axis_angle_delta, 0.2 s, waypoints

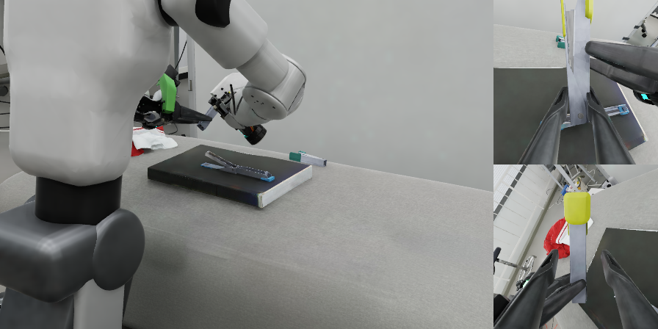R 347 21 143, 63 75 -20, 41 -54 -73, 40. L 323 48 125, 82 -51 -26, -40 -83 39, 17. Camera -714 -664 424, 82 48 -30, 51 -86 0

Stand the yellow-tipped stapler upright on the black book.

right position: 0.6 0.8 -0.2; rotation: 0.94 -0.33 -0.09 0.2; gripper: 3.4
left position: 0.0 0.0 0.0; rotation: -0.77 -0.28 0.57 0.2; gripper: 1.0
